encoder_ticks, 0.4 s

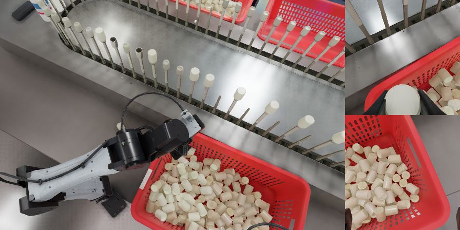R joints -13 76 98 -83 -7 -10, 274 -279 307, 50 1 -87, -1 -100 -2, 98. L joints -23 74 80 -52 -13 -9, 336 131 287, 72 -6 -69, -13 -99 -5, 27. Camera 157 14 937, 27 27 -92, 72 -69 0
1897,2912,3166,1100,1967,1929,98,1783,2886,2961,1460,1900,1947,27

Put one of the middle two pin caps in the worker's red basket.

1897,2912,3166,1100,1967,1929,98,1681,2879,2879,1492,1856,1892,16
